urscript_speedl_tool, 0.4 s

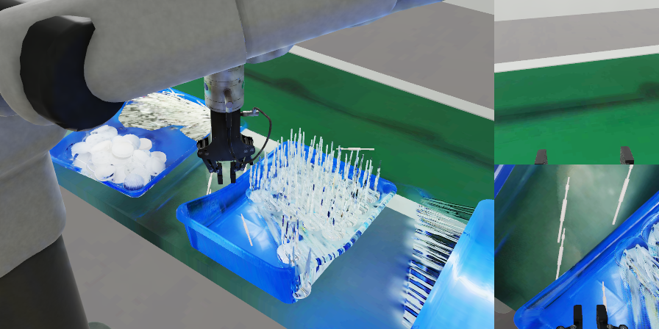R -31 547 672, 0 100 0, 99 0 12, 13. L -168 529 1086, 67 32 67, 70 1 -71, 70. Camera 634, 0 62 79, 100 -1 0

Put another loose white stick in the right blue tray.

speedl(in_tool([0.106, -0.001, 0.008, -0.03, 0.00, 0.12]), a=5) # right
rq_move(206) # right
speedl(in_tool([0.000, 0.000, 0.000, 0.00, 0.00, 0.00]), a=5) # left
rq_move(0) # left
